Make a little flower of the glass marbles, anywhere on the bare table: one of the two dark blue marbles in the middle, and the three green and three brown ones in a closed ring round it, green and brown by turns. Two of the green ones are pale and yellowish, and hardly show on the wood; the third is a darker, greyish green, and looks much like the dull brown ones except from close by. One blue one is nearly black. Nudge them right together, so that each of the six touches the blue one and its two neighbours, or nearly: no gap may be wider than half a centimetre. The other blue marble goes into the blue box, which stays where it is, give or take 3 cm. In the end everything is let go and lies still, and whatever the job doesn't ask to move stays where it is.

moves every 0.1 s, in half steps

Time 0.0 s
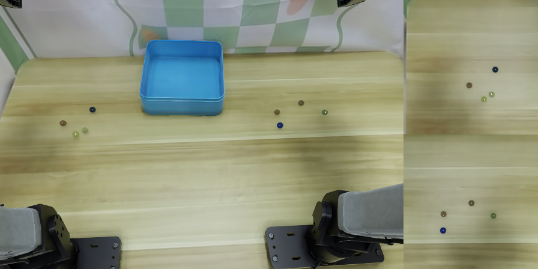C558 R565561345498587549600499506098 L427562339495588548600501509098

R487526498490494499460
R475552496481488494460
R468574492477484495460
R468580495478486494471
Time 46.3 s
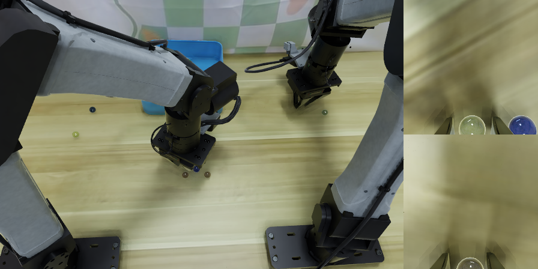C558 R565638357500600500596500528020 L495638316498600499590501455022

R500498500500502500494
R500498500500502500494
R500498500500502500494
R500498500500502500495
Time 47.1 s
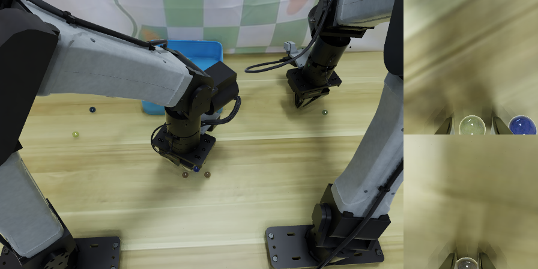C558 R565638357500600500596500528013 L495638316498600499590501455022

R501480518506502499500 L514480513506500494500
R502458517506502499500 L514458513506500494500
R502438517506502499500 L512438509504500495500
R487420514509496500500 L492426514504496495508
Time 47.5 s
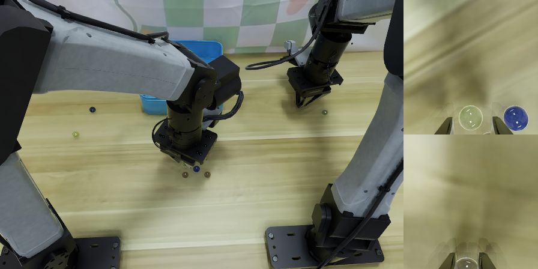C558 R565635356500600497596501528013 L495634316497600498590502456024

R472410511513492499500 L476420522508490493508
R450416500516490500500 L452432529508488493500
R436428492516490500500 L439446531508492493500
R429442479513494499500 L427458529506494494500
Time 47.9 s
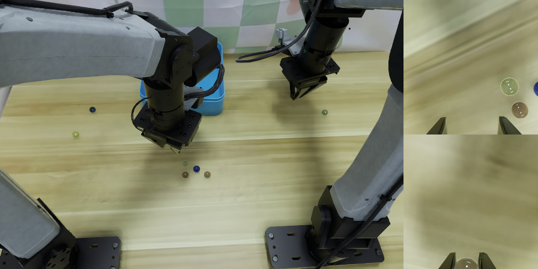C558 R557625354500600500594500535013 L487625320499600499593501463029

R453460480509498500500 L450470516
R452472471504500500500 L443480508502502499500
R446476464504500500500 L432488505500502500500
R430472456504496500500 L414488511500498500500
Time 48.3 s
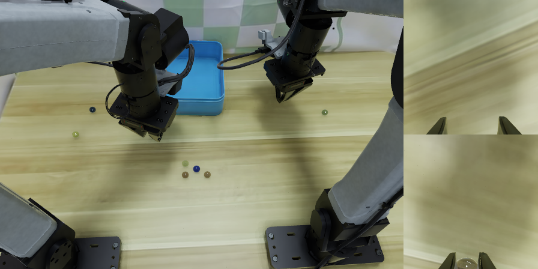C558 R547623349500600500592500539013 L477622325500600500595500468029

R451472470 L438488504
R454476470504502500500 L439490501500502500500
R446480464504500500500 L431494504498502501500
R432480455504498500500 L415494508498498501500
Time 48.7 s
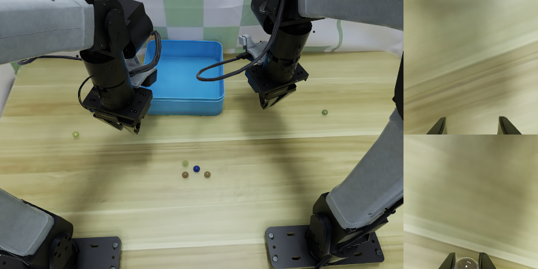C558 R539621344500600500591500542013 L468621327500600500596500471029

R453478469 L439494501
R456480470505502502500 L441494501500504500500
R448484463503500501500 L433496503500504500500
R431484453503498501500 L420498508500500500500
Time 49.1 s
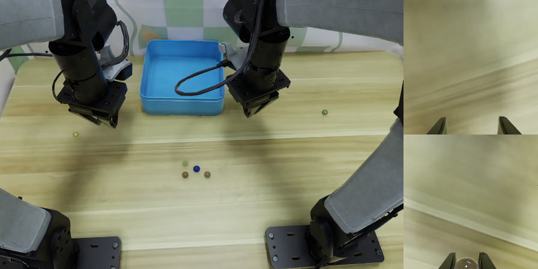C558 R528620337501600500589499546013 L454621331500600500597500475029

R452484467 L444498501
R453486469505502502500 L451500502500504500500
R446488464504502503500 L447504507498502501500
R431488453504498503500 L435506511498498501500
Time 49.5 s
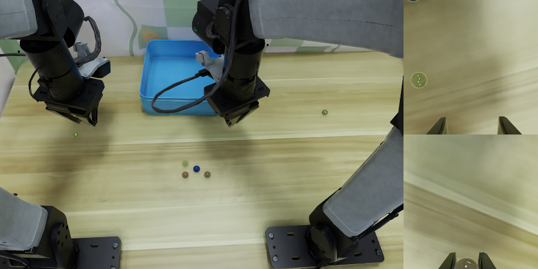C558 R518620331501600500587499549013 L444622331500600499598500478029

R454488466 L455504509
R453492469504502503500 L464504513501502502500
R445494466501500502500 L464504518504500503500
R442496466501498502500 L462506518504496503500
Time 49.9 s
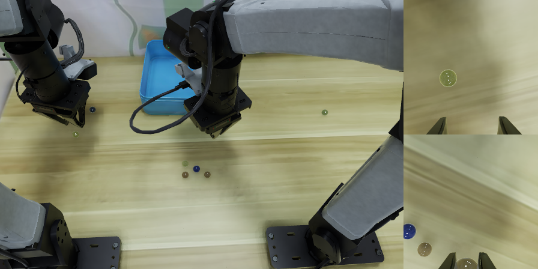C558 R511620325501600500586499552013 L439624332500600497598499480029

R444502474501498502500 L471516514
R447500483502498504500 L481522511
R454496491503498505500 L486522503
R463502500506500506500 L491526491
